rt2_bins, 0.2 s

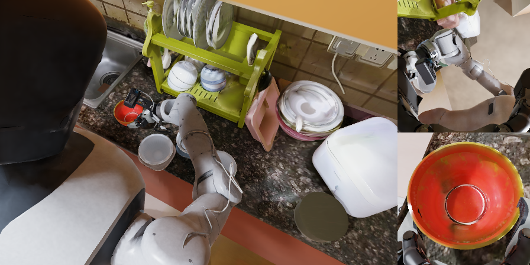R 362 203 56, -21 86 -47, 97 24 0, 107. L 384 272 343, 46 -86 -21, -18 -32 93, 120. Camera 10 -297 850, 44 25 -86, 50 -87 0

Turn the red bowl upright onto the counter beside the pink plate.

0 129 127 124 127 128 127 114 128 128 128 127 128 128 0
